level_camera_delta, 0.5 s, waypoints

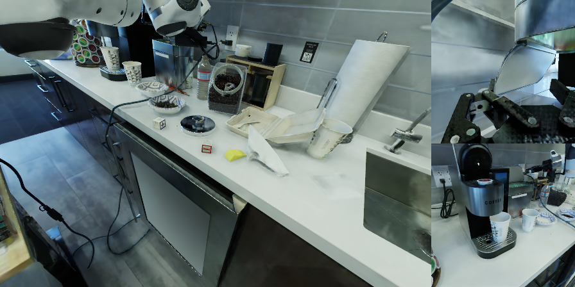R -116 44 1007, -7 28 96, -100 -1 -7, 88. Camera 326, 6 58 81, 100 -10 0

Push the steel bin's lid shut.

R513500500502502500501
